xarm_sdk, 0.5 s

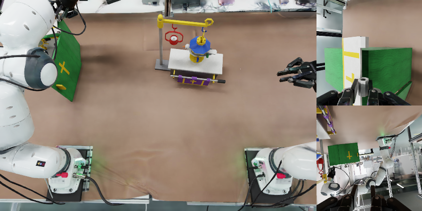R 306 -445 371, -10 97 -21, -99 -7 14, 24. L 686 545 300, -11 69 -72, 13 -71 -70, 18. Camera -38 26 1051, 32 2 -95, 0 -100 -2
right.set_servo_cartesian([306.0, -445.4, 371.5, 145.5, 75.5, -119.5])
right.set_gripper_position(239)
left.set_servo_cartesian([685.9, 544.5, 300.5, -135.8, -0.5, 9.7])
left.set_gripper_position(184)

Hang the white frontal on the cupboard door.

right.set_servo_cartesian([305.9, -445.4, 371.6, 145.5, 75.5, -119.4])
right.set_gripper_position(235)
left.set_servo_cartesian([677.2, 545.8, 315.1, -135.3, -0.3, 10.0])
left.set_gripper_position(0)
